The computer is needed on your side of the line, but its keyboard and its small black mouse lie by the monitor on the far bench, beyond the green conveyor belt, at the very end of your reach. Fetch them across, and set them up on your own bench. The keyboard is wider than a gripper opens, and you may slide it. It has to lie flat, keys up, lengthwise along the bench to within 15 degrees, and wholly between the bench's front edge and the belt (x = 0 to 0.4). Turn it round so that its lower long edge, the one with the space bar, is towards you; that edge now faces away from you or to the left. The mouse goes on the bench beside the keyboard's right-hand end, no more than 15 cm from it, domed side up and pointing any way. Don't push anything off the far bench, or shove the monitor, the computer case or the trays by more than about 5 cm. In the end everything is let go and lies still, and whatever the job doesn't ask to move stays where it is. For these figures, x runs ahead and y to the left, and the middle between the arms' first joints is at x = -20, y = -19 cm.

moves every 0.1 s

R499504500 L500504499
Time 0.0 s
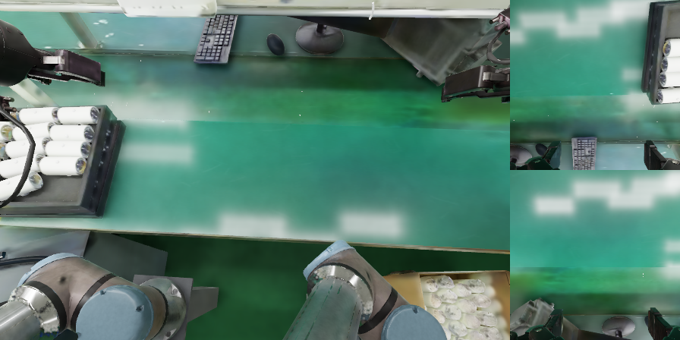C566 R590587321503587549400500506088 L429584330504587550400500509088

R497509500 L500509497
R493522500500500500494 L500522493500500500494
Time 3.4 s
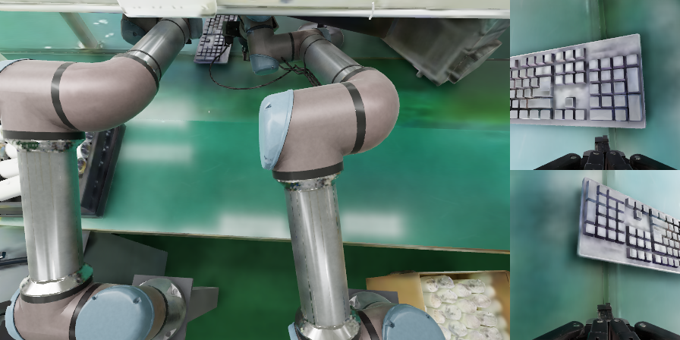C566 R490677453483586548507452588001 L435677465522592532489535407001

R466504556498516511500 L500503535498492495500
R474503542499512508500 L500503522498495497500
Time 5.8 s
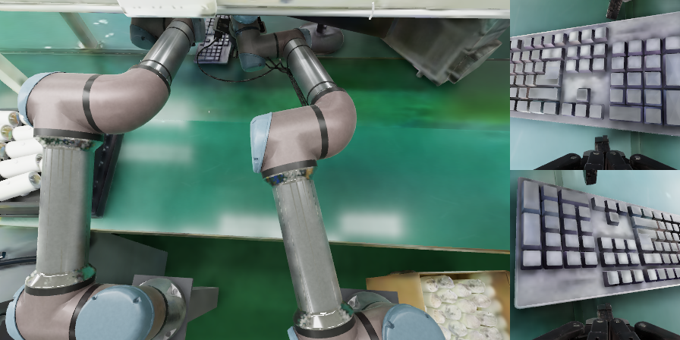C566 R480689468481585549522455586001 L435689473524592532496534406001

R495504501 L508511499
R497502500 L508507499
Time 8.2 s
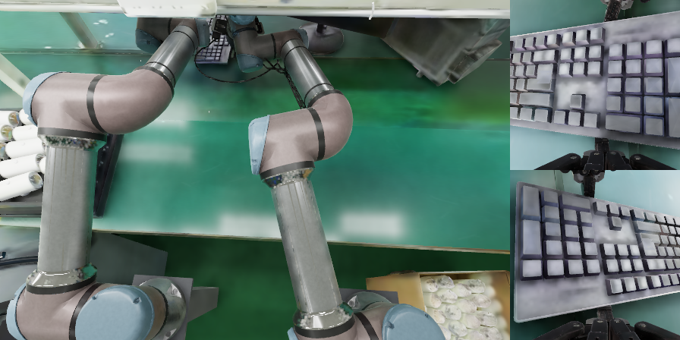C566 R478690469482585549523455586001 L438692472523592532496533406000

R496500499 L506497498
R496500497 L506497497
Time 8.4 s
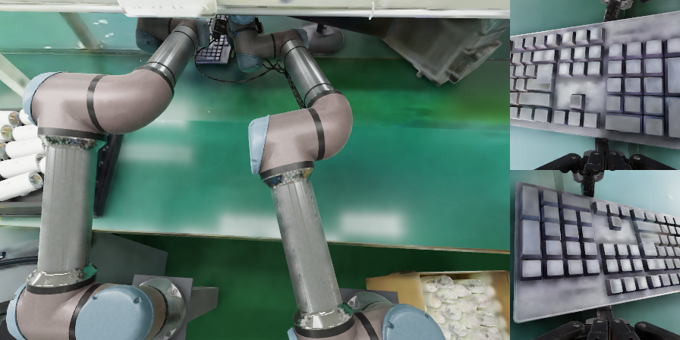C566 R478690469482585549523455586001 L438692472523592532497533406000

R495499493 L506496493
R495498489 L505495488
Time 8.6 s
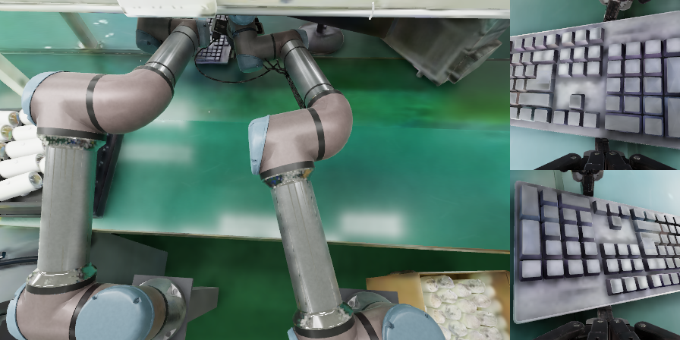C566 R478690468482585550523455586000 L438692472523592532497533406000

R494496484 L505494484
R493495480 L504493480
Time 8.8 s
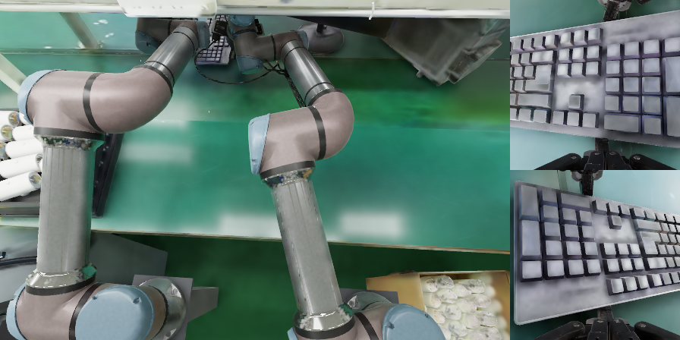C566 R478690467482585549523455586000 L438692470523592531496533406000

R493495481 L505493481500500500500
R493494480500498501500 L505492480
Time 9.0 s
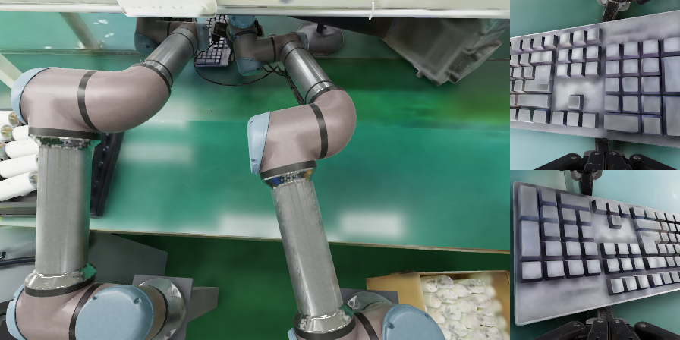C566 R478690465482585549523455586000 L438692468523592531497533406000

R493493479 L505491479501499500500
R493492479 L506491478501498499500
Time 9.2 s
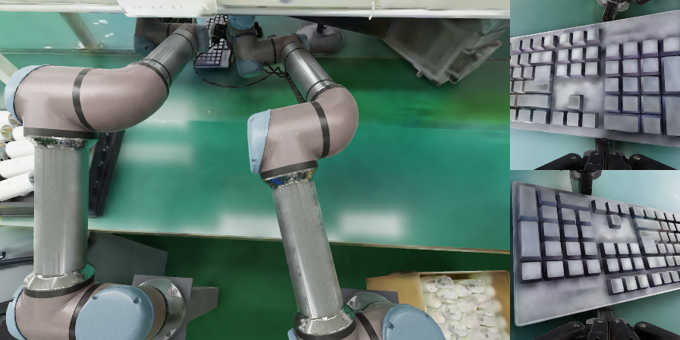C566 R478690462482585549523455586000 L438691465522592531497533406000

R493492480 L506491480
R493493480500497501500 L506492479
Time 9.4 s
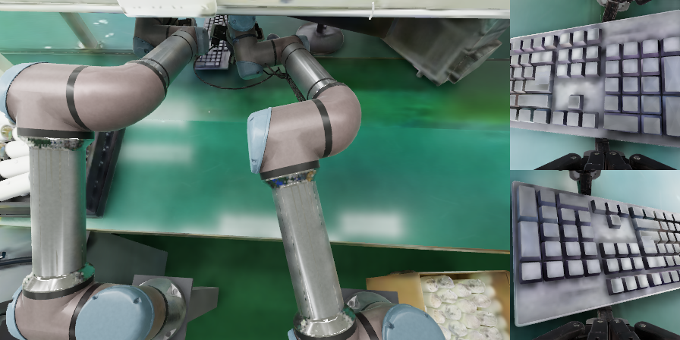C566 R478689460482585549522455587000 L438691462522592532498533406000

R493494480500496501500 L507493479501498499500
R493495479500496501500 L507493478
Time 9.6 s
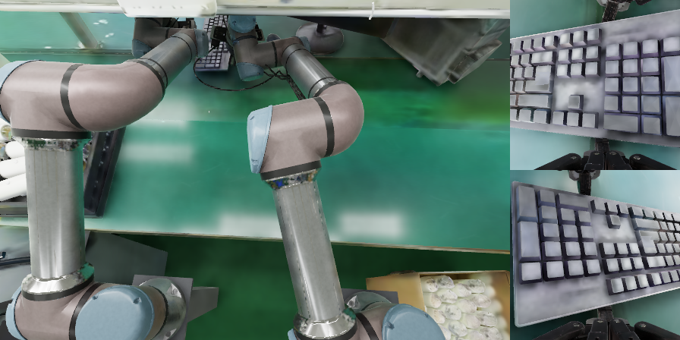C566 R478689458481585549522455587000 L438690460522592532499533406000

R493495478500496501500 L507493477
R493495482500497501500 L507494482501499500500
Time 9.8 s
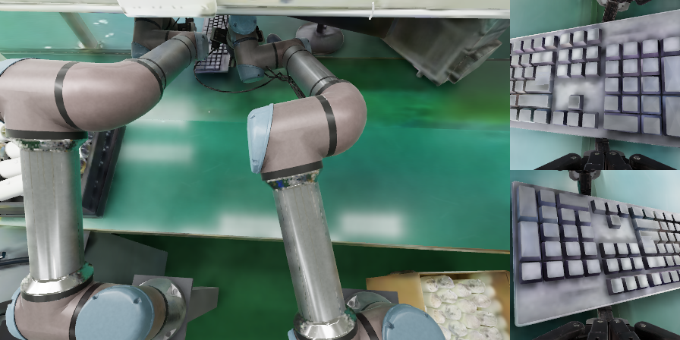C566 R478689456481585548521455587000 L438690458522592532500533406000

R494495482501497501500 L508494481500499500500
R494495482501496501500 L508494481500498500500
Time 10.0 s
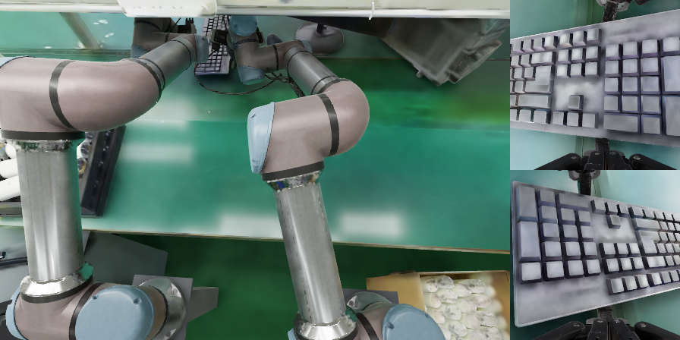C566 R478689454480585548520455587000 L438690455521592532501533406000

R494495481501496501500 L508495479
R494495479501495501500 L509495477501498499500
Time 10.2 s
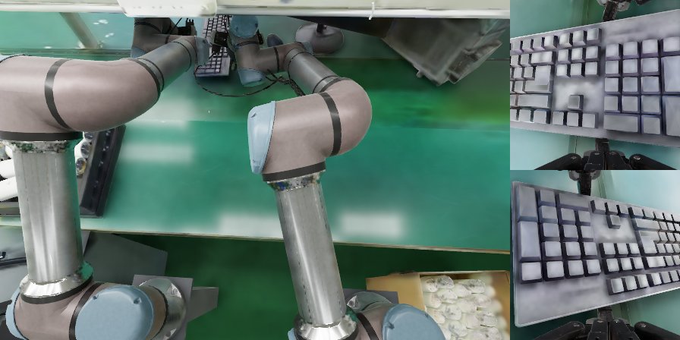C566 R479689452480585548519455587000 L438690453521592532501532405000

R494496483500496501500 L509495482
R495496483500496501500 L509495482501498499500
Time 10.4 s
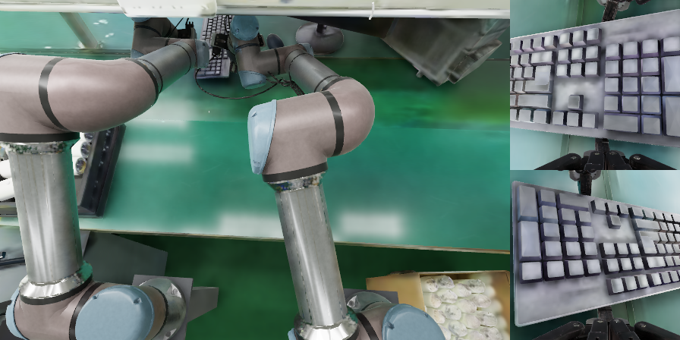C566 R479689450479585548518455588000 L438690450520592532503533406000

R496496483500496501500 L510494481
R496496482500496501500 L510494479501497499500
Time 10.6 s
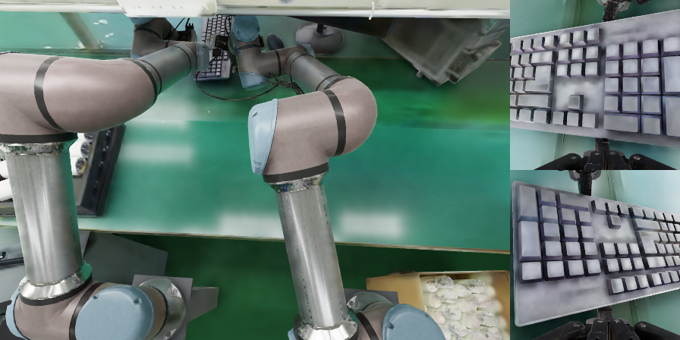C566 R479689448478585547517455588000 L439690448520592533504533406000

R496495481500495501500 L510494477501497499500
R496495484501496501500 L509494482
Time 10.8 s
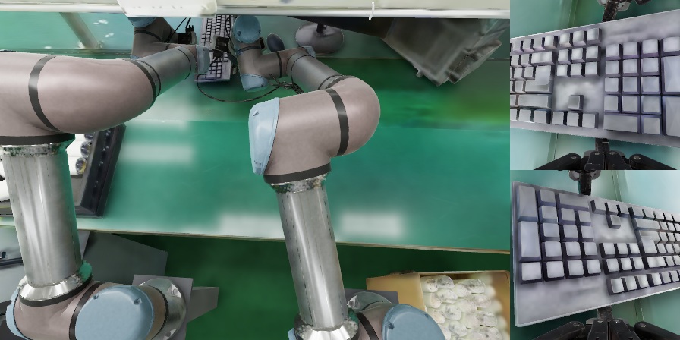C566 R479689446478585547516455588000 L439690445519592533505533406000

R496495484501496501500 L510495482
R497496484501496501500 L510495481501498499500
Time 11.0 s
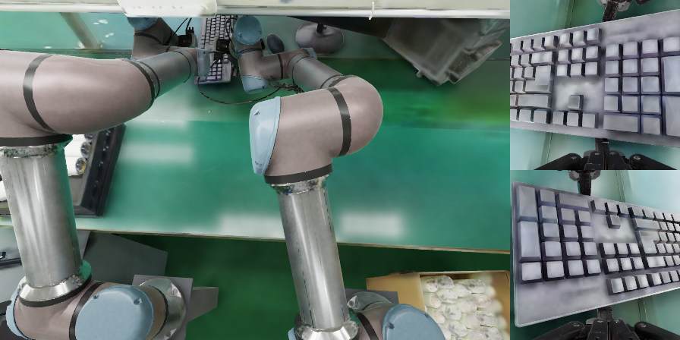C566 R479689444477585547514455588000 L439690443519592533507533406000

R497496483500495501500 L510495480501498499500
R498496481500495501500 L510495478501497499500
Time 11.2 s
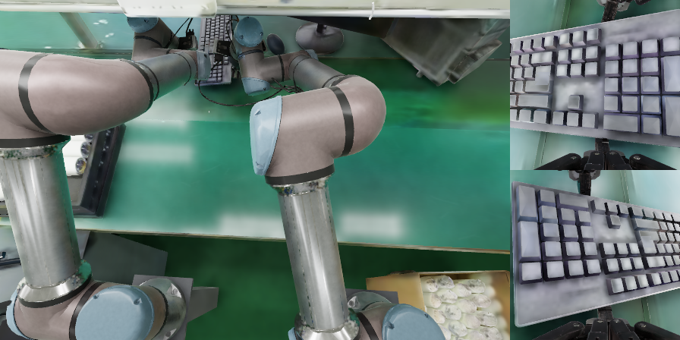C566 R480689442477585547513455588000 L440690440519592534508533406000

R497496485500496501500 L509495483
R497496485500496501500 L510495482501497499500
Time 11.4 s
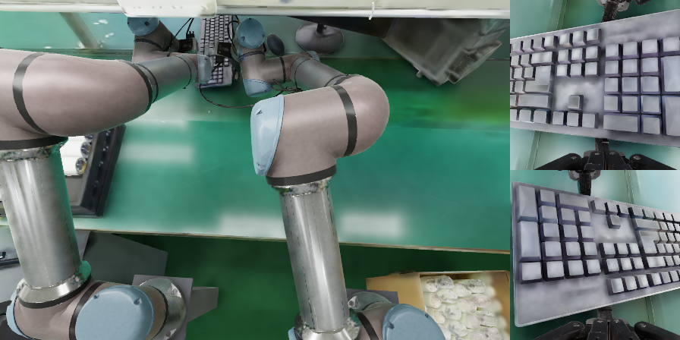C566 R480689440476585546512455589000 L440690438518592534509533406000

R497496485501495501500 L510495482
R498496483501495501500 L510495480501497499500
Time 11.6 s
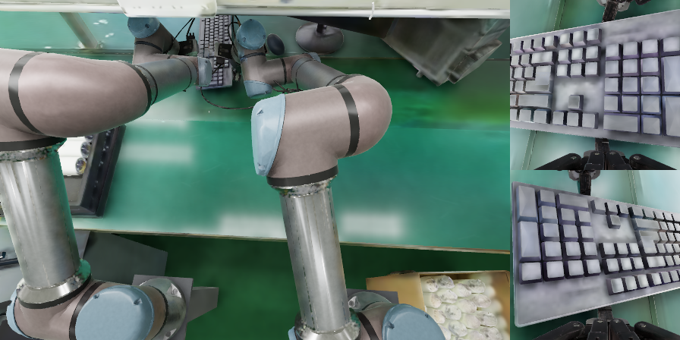C566 R481689439475585546511455589000 L440690436518592534511533406000

R498496482501494501500 L511495478501497499500
R497496486500495501500 L510495483
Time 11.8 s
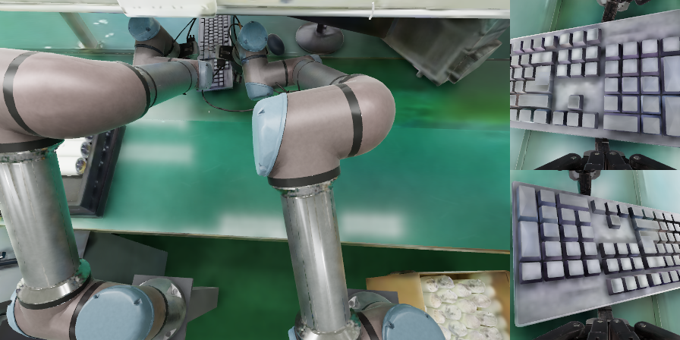C566 R481689437475585546510455589000 L441690434517592535512533406000

R498496485500495501500 L510495482501497499500
R498496485500495501500 L510495481501497499500
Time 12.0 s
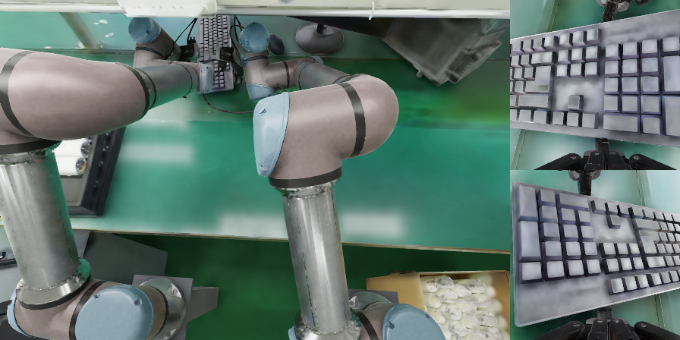C566 R481689436474585545508455589000 L441690431517592535513533406000

R498496484500495501500 L511495480501497499500
R499496483500495501500 L511495478501496499500
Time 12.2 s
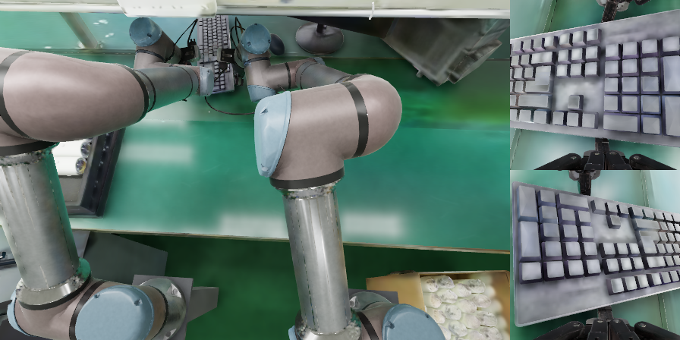C566 R482689433473585544506455589000 L442690428516592535515533407000

R499496483500494501500 L511495477500496499500
R499496482501494501500 L511495477500496499500
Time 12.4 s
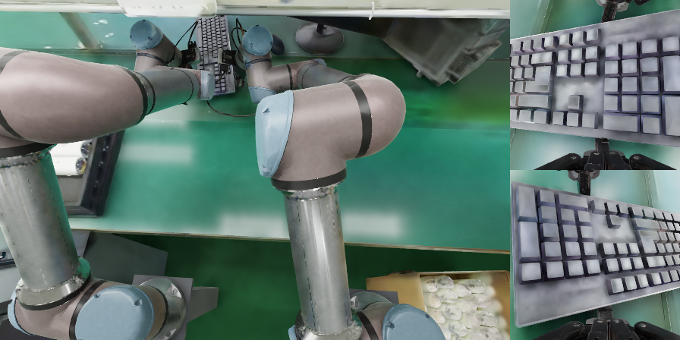C566 R482689432472585544505456589000 L443690426516592535517533407000

R499496482501494501500 L512495477501496500500
R499496482501494501500 L512495477501496500500
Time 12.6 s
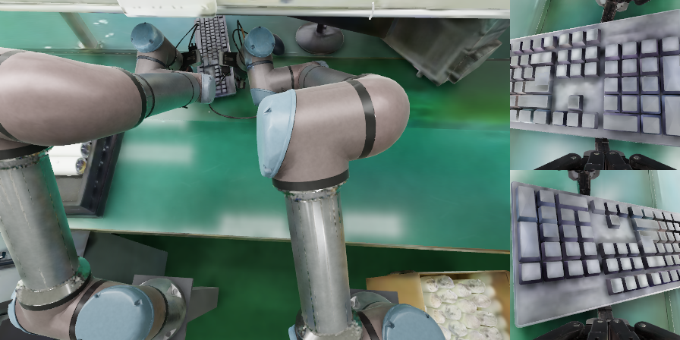C566 R483689430471585544503455589000 L443690423515592535519533407000

R500496482500494501500 L512495477501496500500
R500496482500494501500 L512495477501496499500
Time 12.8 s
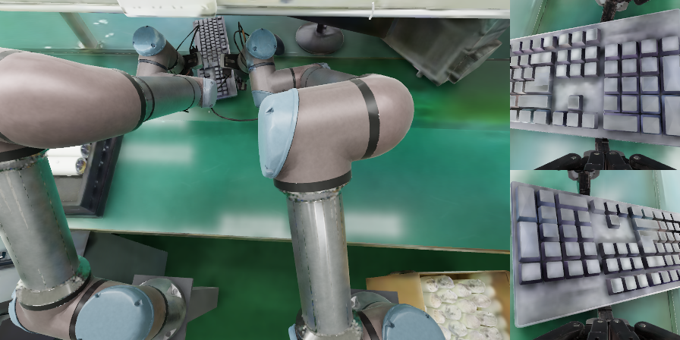C566 R484689428470585543501455589000 L444690420514592536520533408000

R500496483500494501500 L512495477501496499500
R500496483500494501500 L512495477501495499500
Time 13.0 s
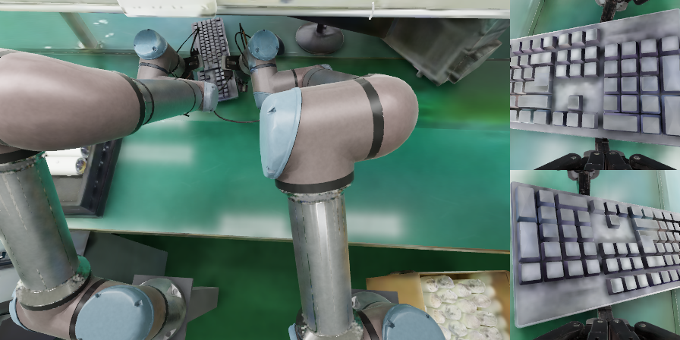C566 R484689426470585542500455590000 L445690418513592536522533408000

R500496483500493501500 L512495477501495499500
R500496483500493501500 L512495477501495499500
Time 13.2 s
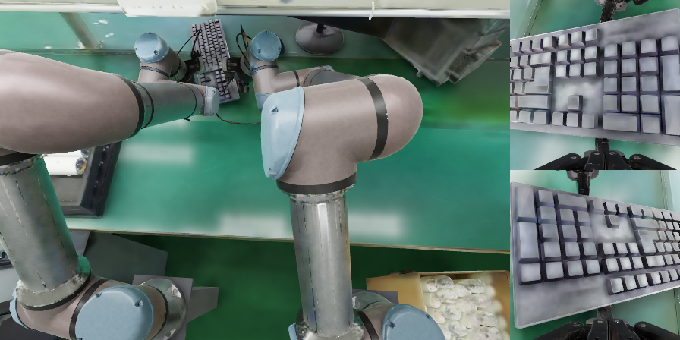C566 R485689424469585542498456590000 L445690415512592536524533409000

R500496483500493501500 L512495477501495499500
R500496483501493501500 L512495478501495499500
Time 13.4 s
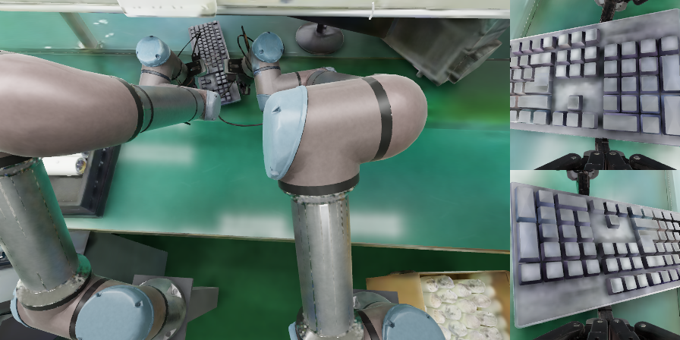C566 R485688422468585540495456589000 L446690411511592537527533409000

R500496484501493501500 L512496478501495499500
R500496484501493501500 L513496478501495499500
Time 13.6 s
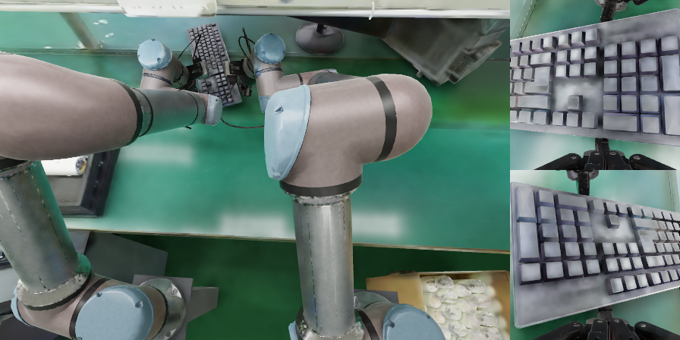C566 R486688420467585540493455589000 L447690409510592537528533410000

R500496484500493501500 L513496478501495499500
R500496484500494501500 L512496479501495499500
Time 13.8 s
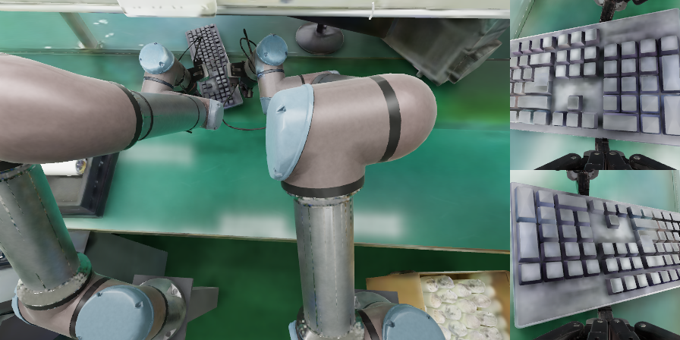C566 R487688418466585539490455589000 L448690406509592537531533411000

R499497488500495501500 L511495484501497499500
R499497488500495501500 L510495485501497499500
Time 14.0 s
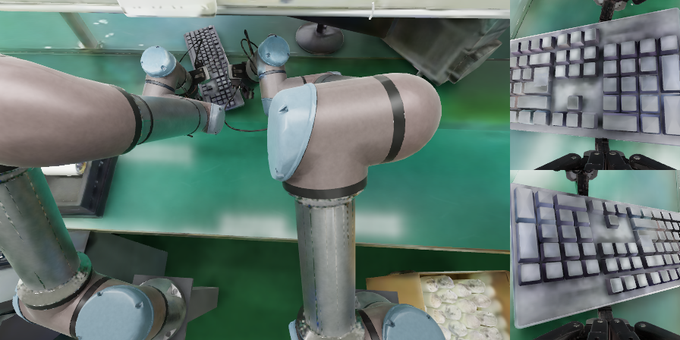C566 R487688417465585538489455589000 L449690404509592537533533411000

R498497489500495501500 L510495486501497499500
R498497489500495501500 L510495486501497499500
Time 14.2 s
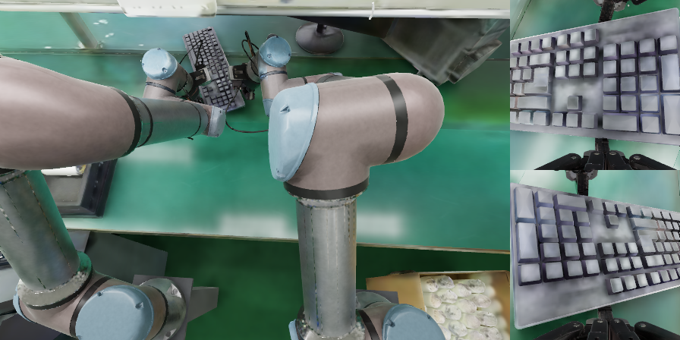C566 R487688416464585538487455589000 L450690402508592538534533412000

R498497490500495501500 L510495487501497499500
R498497490500496501500 L510496488
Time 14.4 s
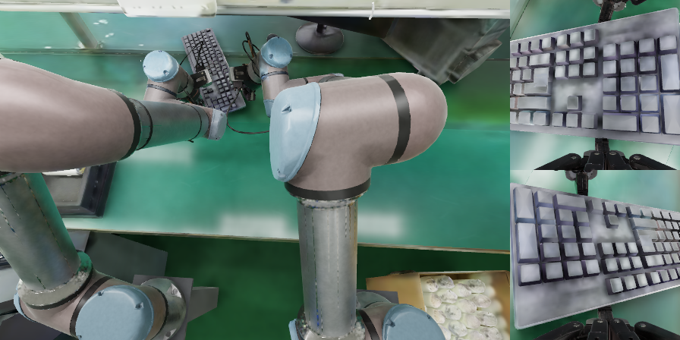C566 R488688415463585537486455588000 L450690400508592538536533412000

R498497491500496501500 L509496490501498499500
R498497492500496501500 L509496491
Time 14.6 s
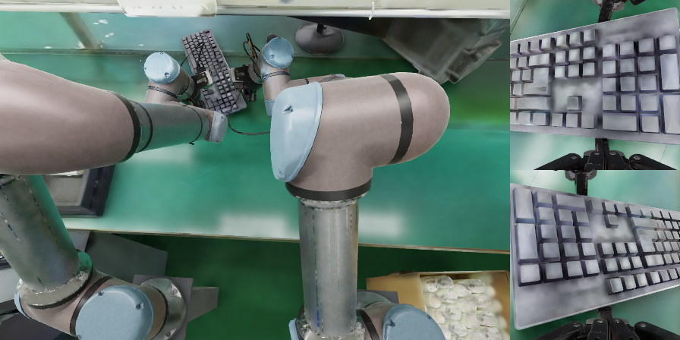C566 R488688414463585537485455588000 L451690399507592538536533413000

R498497492500497501500 L508495492501498499500
R497497493500497501500 L508495492
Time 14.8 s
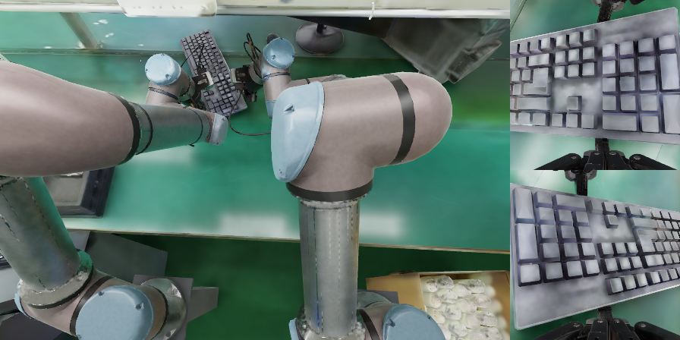C566 R488688413463585536484455588000 L451690397507592538537533413000

R497497493500497501500 L508495493501498499500
R497497494500497501500 L508495494
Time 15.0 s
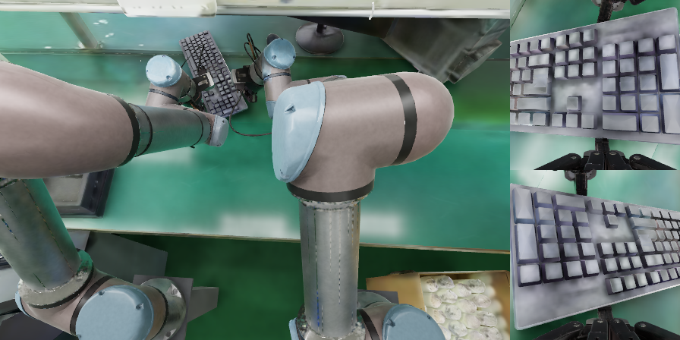C566 R489688412462585536483455588000 L452690396506592538538533414000

R497497494500497501500 L507495494
R497497494 L507496495501499499500
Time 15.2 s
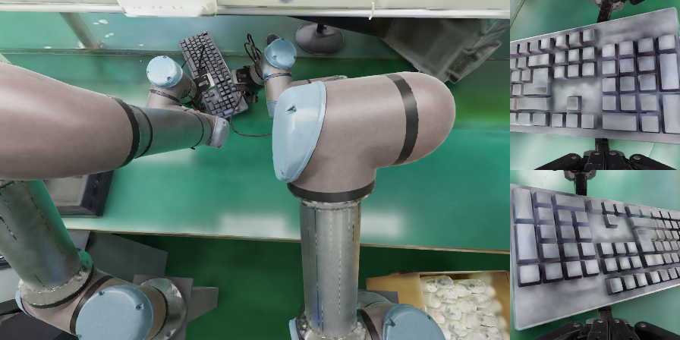C566 R489688412462585536482455588000 L452690396506592538539533414000

R497497495 L507496496
R497497495 L507496496
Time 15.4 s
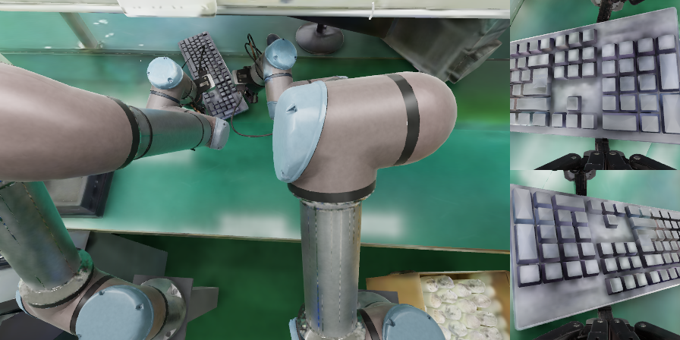C566 R489688412462585535482455588000 L452690395506592538539533414000

R497497495500498501500 L506495497501499499500
R496497496 L506495497
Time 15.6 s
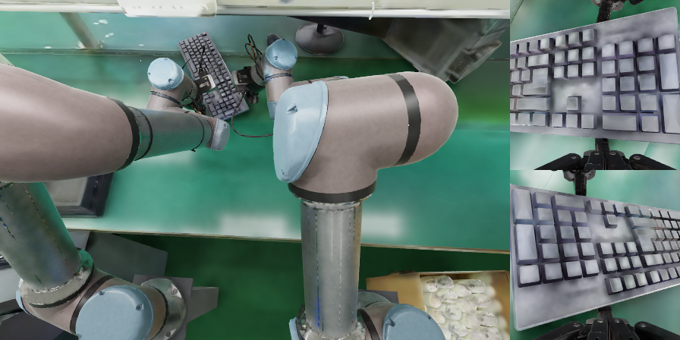C566 R489688411462585535482456588000 L453690395506592538540533414000

R496497496 L506495497
R496497496500497501500 L506495497
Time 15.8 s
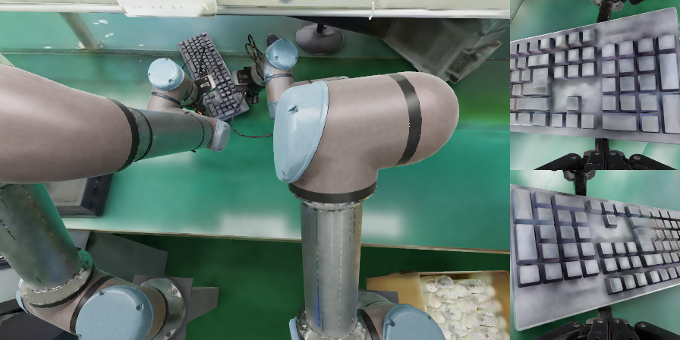C566 R489688411461585535481455588000 L453690394506592538540533414000

R496498496 L506496497501499499500
R496498496 L506496498
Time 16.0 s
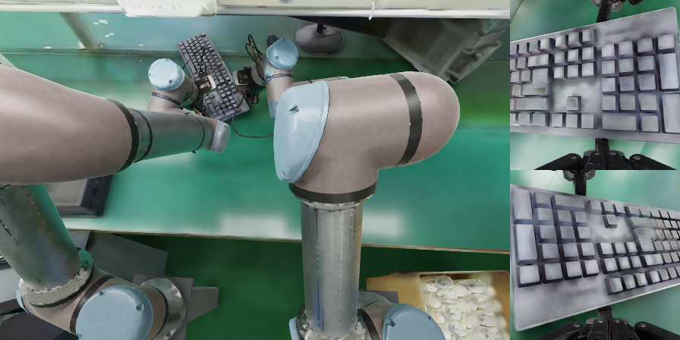C566 R489688411461585535481455587000 L453690393505592538541533415000

R497498496 L506496498
R496497496 L506496499
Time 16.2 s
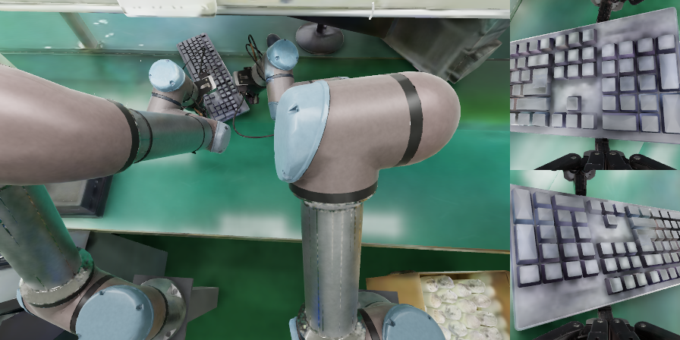C566 R489688410461585535480455587000 L453690393505592538541532415000

R496497496 L506495498
R496497496500498501500 L506495498501500500500
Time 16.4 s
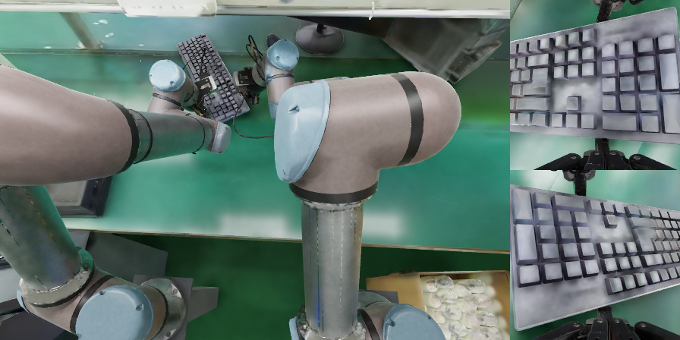C566 R489688410461585535480455587000 L453690393505592538541532415000

R496497496 L506495498
R496497496 L506495499
